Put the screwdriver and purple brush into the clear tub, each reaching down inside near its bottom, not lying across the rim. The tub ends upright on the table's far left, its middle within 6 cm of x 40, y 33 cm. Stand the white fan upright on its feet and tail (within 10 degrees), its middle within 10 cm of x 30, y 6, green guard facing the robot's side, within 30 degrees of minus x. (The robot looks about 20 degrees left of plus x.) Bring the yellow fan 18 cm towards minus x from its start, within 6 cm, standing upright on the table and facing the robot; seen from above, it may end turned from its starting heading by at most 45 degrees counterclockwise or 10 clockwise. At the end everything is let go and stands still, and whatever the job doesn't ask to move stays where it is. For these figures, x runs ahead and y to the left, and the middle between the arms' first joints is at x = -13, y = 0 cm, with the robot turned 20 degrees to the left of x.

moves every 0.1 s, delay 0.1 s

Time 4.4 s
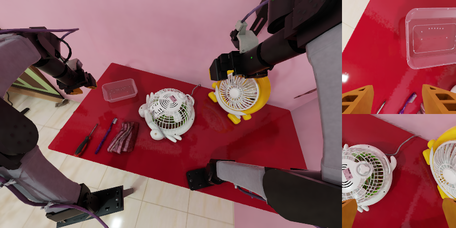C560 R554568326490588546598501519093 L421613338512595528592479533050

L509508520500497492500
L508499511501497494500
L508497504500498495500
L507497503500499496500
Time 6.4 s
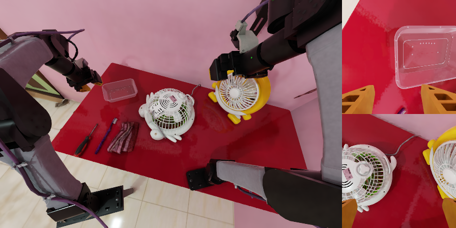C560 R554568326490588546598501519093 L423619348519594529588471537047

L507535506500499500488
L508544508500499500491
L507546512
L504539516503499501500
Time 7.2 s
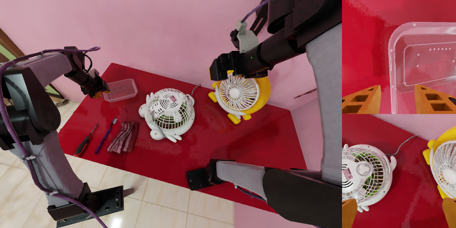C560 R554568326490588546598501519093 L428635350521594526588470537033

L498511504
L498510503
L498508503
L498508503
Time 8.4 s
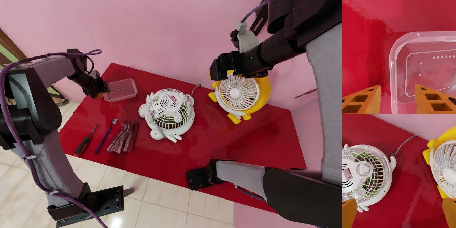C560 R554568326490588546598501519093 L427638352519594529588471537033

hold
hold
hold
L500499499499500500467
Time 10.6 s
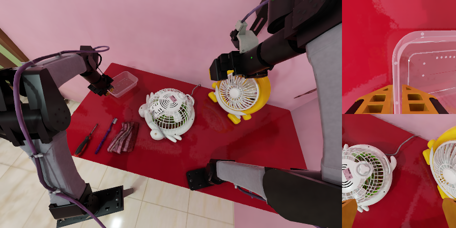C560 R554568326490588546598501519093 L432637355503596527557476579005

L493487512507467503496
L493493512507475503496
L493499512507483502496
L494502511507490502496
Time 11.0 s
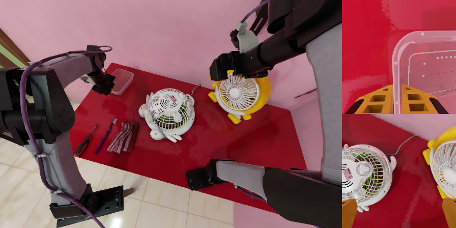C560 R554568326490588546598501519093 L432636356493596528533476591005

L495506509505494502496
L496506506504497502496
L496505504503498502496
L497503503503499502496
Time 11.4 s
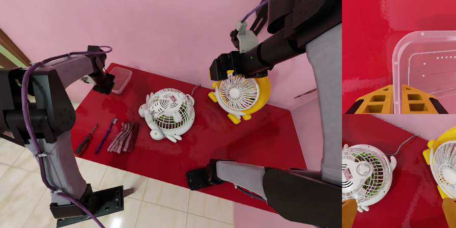C560 R554568326490588546598501519093 L431637357491595530528473592005

L497501503502499501496
L497501503
L497501503
L497501503
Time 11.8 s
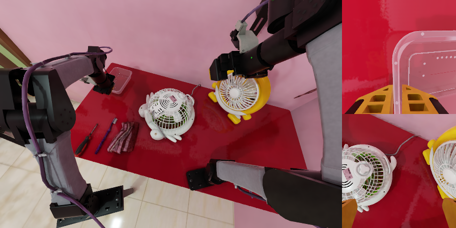C560 R554568326490588546598501519093 L431638358491595530527473592005

L498501502
hold
hold
hold
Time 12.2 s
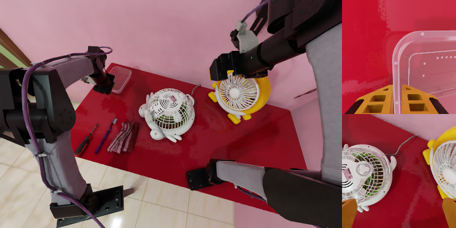C560 R554568326490588546598501519093 L431638358490594532527472592005

L499500499500500500528
L499500499500500500528
L500500499500500500519
hold
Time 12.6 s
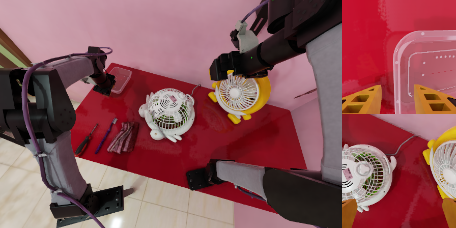C560 R554568326490588546598501519093 L431638358490594532527472592031

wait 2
L500494498
L500489496
L501477490
L501466485
L500456474500505502500
L499447465501510503500
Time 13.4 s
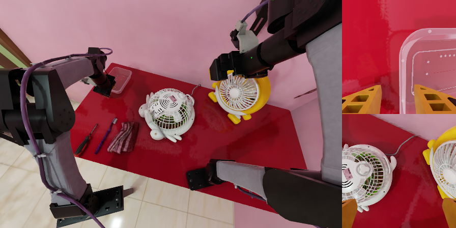C560 R554568326490588546598501519093 L431637357490595531527473592032

L496453450500522505500
L494464441499533507500
L489476434498541508500
L489481435499546508500
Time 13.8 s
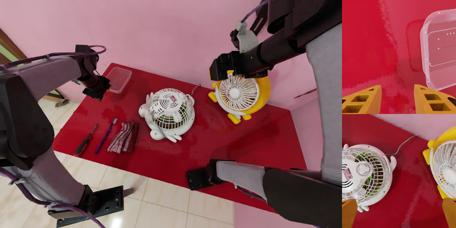C560 R554568326490588546598501519093 L430628341491595531544476586032

L491481439501549508505
L493479443503552508505
L494479445504553508500
L495481443504554508500
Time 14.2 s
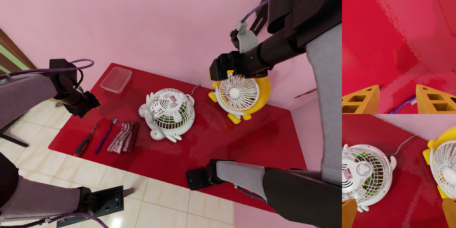C560 R554568326490588546598501519093 L424626318496596528577485562036

L495484437502556508500
L496487431500558508500
L499489430498556507505
L502490432498555507505
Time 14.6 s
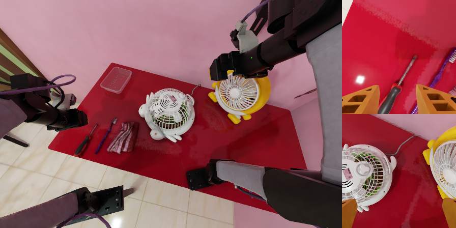C560 R554568326490588546598501519093 L418622299499595530597494522037

L507492446498547504500
L510493458498539502500
L514494475499528499500
L515495485500518497500
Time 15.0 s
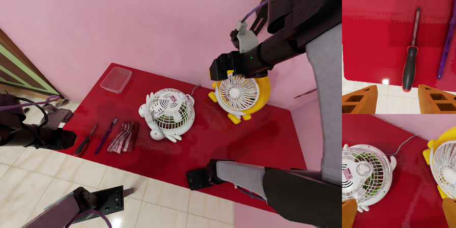C560 R554568326490588546598501519093 L415621284502596527599503484040

L515495491501511496500
L514495493501507495500
L513494493501505495500
L513494494501504495500
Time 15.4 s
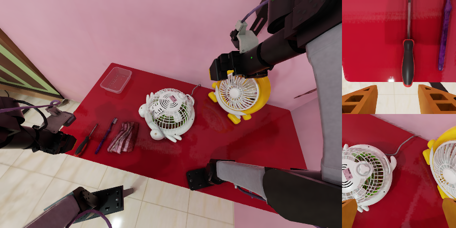C560 R554568326490588546598501519093 L416621283504597525597503475040

L511494495501503496500
L508497496500502497500
L504499498
hold
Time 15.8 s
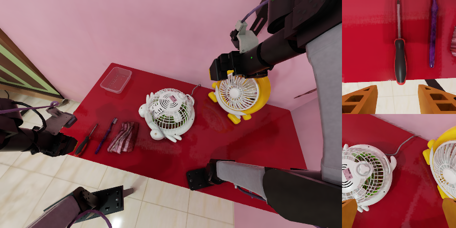C560 R554568326490588546598501519093 L419620281508596526596500471040

hold
hold
hold
L498499501
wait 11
L499505502
L500512503
L501525505500499500500
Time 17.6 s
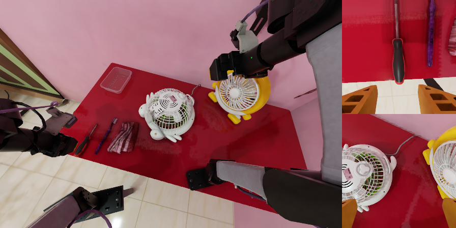C560 R554568326490588546598501519093 L420620281509596526596499471040

L502538508
L503547509501498500500
L502547513502498501500
L500538516504498503500
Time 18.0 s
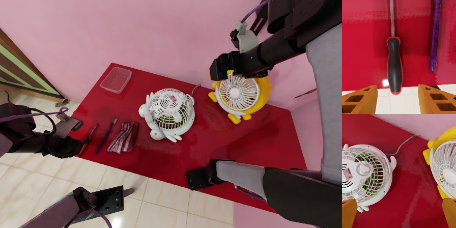C560 R554568326490588546598501519093 L421630281511597522596495472040

L498530516504498503500
L497520514504498504500
L498515510504498503500
L500511506503499503500
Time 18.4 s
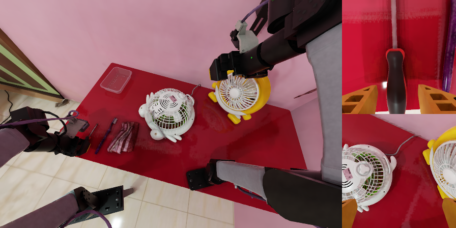C560 R554568326490588546598501519093 L421638284510597524596496473040

L501509502
L502509501
L502508500
L503508499
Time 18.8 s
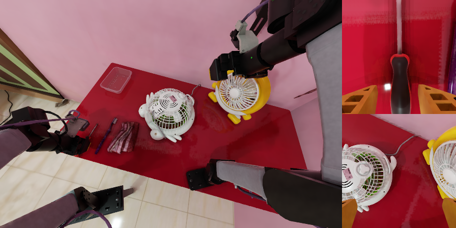C560 R554568326490588546598501519093 L420639286509596526596498473040

L503509498
L502507498
L500504500
hold
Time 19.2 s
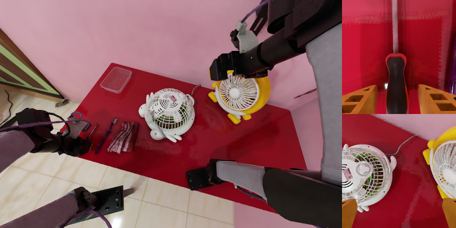C560 R554568326490588546598501519093 L421641285508596526596499474040

hold
hold
hold
hold
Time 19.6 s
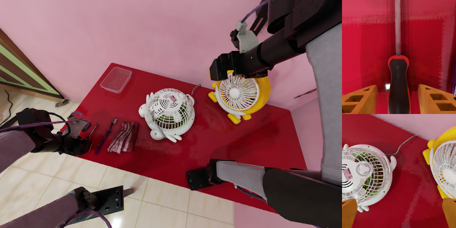C560 R554568326490588546598501519093 L420641285508596526597500474040

L501500499499500499460
L501500499499500499460
L501500499500500499480
L501500499499500499480
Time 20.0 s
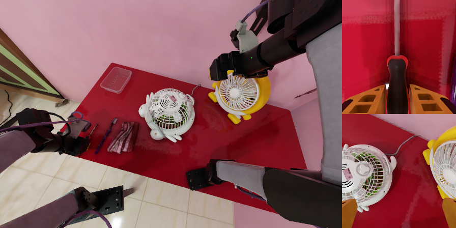C560 R554568326490588546598501519093 L420641285508596526597499474021

L501500499499500499480
L501493504
L502486509
L503472521
L503459531
L504459546502499500490
L507467552502498499490
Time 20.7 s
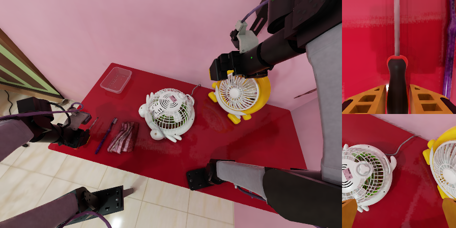C560 R554568326490588546598501519093 L421633294508596528596500472021

L511482561502498498490
L511489570504497497490
L509491576506497498490
L507490579508496498490
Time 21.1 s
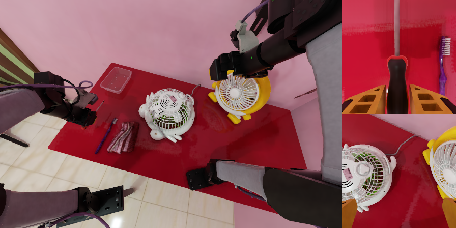C560 R554568326490588546598501519093 L426630314511595528595498470021

L507487585510497499490
L508486591512497499490
L509486594513498499490
L509487593513498498490
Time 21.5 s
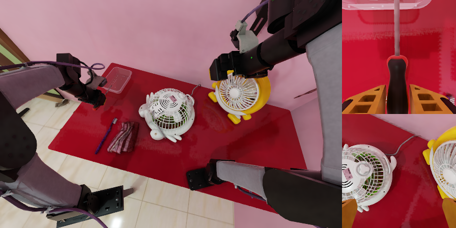C560 R554568326490588546598501519093 L429630339512594533596498471021

L509487591512498498490
L510488587511499497490
L510490565507499497490
L509492545504500497490
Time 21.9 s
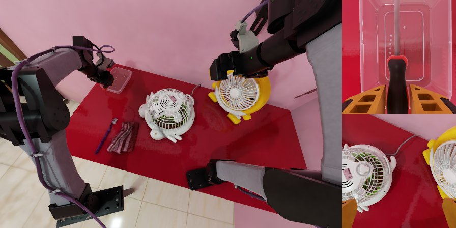C560 R554568326490588546598501519093 L432628370512588545596501471021

L506495519500500497490
L504495507
L503495500
L503494501
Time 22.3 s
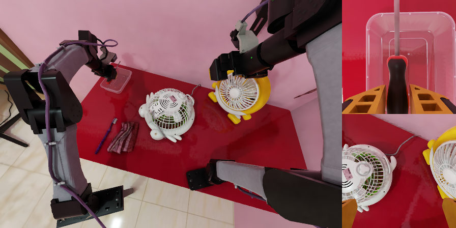C560 R554568326490588546598501519093 L433629377513588546596501472021

L503493504
L502493504
L502494504
L502497502
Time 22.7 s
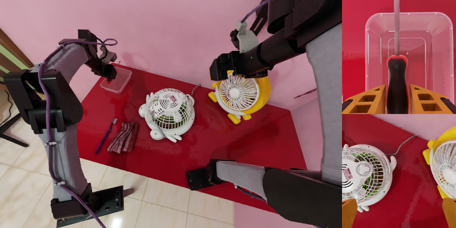C560 R554568326490588546598501519093 L433627377514588546596500472021

hold
hold
hold
L500504501
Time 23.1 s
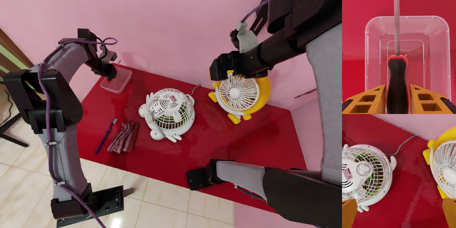C560 R554568326490588546598501519093 L434627378515587546596499471021

L501508502
L501515503
L502522503
L502525504
L502527504
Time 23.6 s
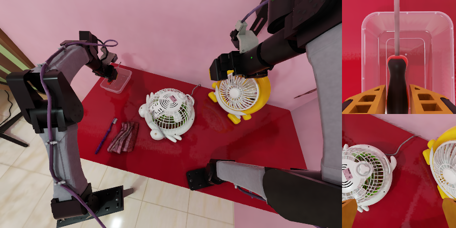C560 R554568326490588546598501519093 L434629377515588545596499472021

L501521505
L501515505503501501490
L500508505504500501490
L500506505504500501490
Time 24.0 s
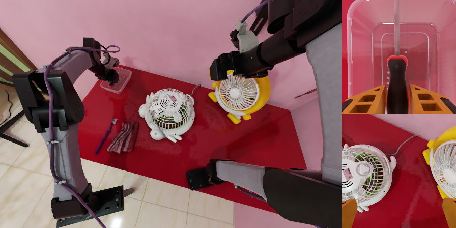C560 R554568326490588546598501519093 L434635377515589544596498472021

L500504504503501501490
L500501505503501501490
L500500505503500501490
L500500505503500501490
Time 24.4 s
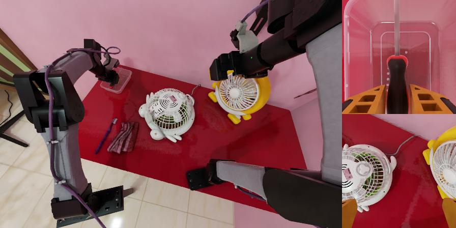C560 R554568326490588546598501519093 L434637377515588544596498472021

L500501504
L500502502
hold
hold
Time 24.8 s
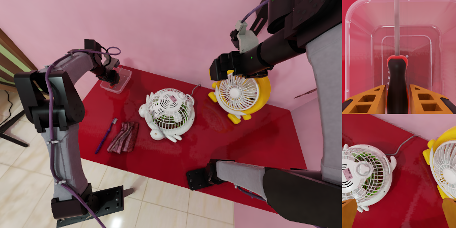C560 R554568326490588546598501519093 L434637378515587546596499471021

hold
hold
L500499499500500500514
L500499499500500500509
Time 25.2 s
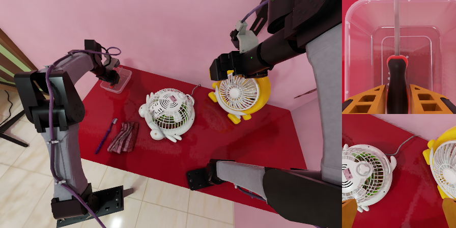C560 R554568326490588546598501519093 L434637378515587547596499471021

L500499499500500500507
L499498499
L499498499
L500497499
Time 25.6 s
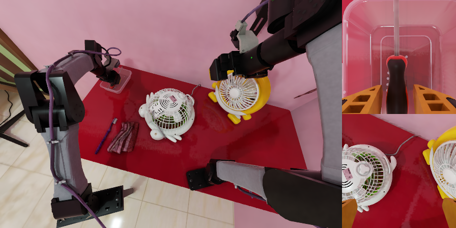C560 R554568326490588546598501519093 L434638378515587546596499471030

L500498499
L500492497
L500485495
L500472489
L501457483
L501450468500500501500
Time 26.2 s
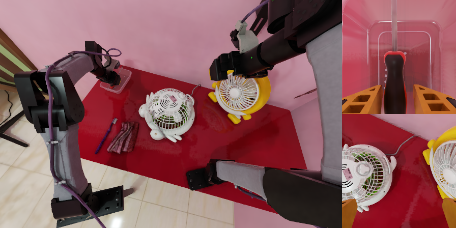C560 R554568326490588546598501519093 L434638377515588545596498471030

L502449455
L502463435497500501500
L502476424496500502500
L501486423496500502504
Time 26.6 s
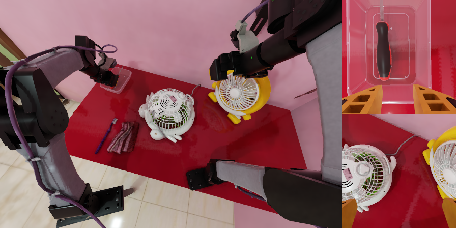C560 R554568326490588546598501519093 L437626360515589543596497471030

L500487428499501503500
L498486431500501504505
L496486427500501505500
L495487425500500505500
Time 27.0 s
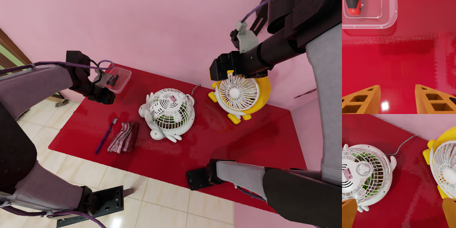C560 R554568326490588546598501519093 L440625333516592536596495471035

L495489422499500505500
L495492422498500505500
L496494419495501504500
L497498430493501503505
